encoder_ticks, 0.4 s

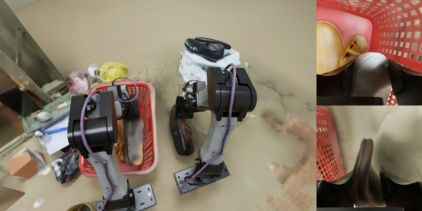R joints -21 114 38 7 -28 5, 303 -178 111, 46 33 -82, -23 -85 -47, 42. L joints -10 119 53 8 13 -7, 388 40 126, 48 -31 -82, -17 -95 26, 65. Camera -18 35 895, 46 -16 -88, -33 -95 0
1812,3347,2482,2131,1728,2101,42,1939,3405,2653,2144,2197,1963,65

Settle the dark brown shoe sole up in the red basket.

1812,3347,2482,2131,1728,2101,0,1939,3402,2643,2153,2219,1945,25
